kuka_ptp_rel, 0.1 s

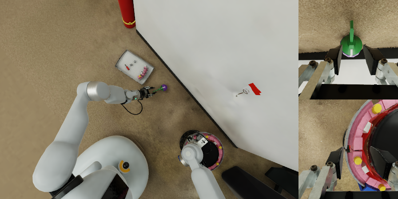R joints 40 55 -94 102 145 -11 63, 478 -186 303, 27 -19 -94, 0 -98 19, 48. L joints -2 -56 105 -58 76 33 5, 519 248 60, 71 -29 -64, 36 93 -2, 40. Camera 382 164 1267, 4 5 -100, 76 -65 0

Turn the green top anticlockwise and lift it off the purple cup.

R: GRIP(49.1)
L: PTP_REL {A1 1.21, A2 0.05, A3 -2.55, A4 0.96, A5 1.33, A6 -1.21, A7 -0.15}
